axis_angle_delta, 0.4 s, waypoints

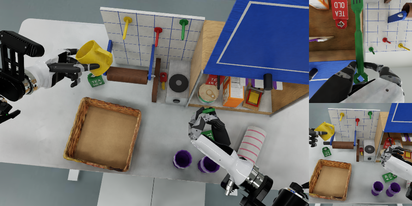R 356 -103 237, 98 12 -16, -12 99 2, 11, tips -3 147 195, -4 162 211, -19 118 166, -41 124 160, -62 131 156. L 448 185 232, 39 -91 -16, 73 41 -54, 63, tips 12 106 204, 12 185 213, 27 115 170, 49 119 164, 70 124 158. Camera 176 0 757, 32 3 -95, 13 -99 1

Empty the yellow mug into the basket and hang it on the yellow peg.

right position: 2.4 3.7 1.4; rotation: 0.92 0.28 -0.27 7.6; gripper: 0.0; thumb: 0.0 0.0 0.0
left position: -4.3 -2.8 -1.2; rotation: -0.91 0.24 -0.35 8.5; gripper: 1.9; index: 0.0 0.0 0.0
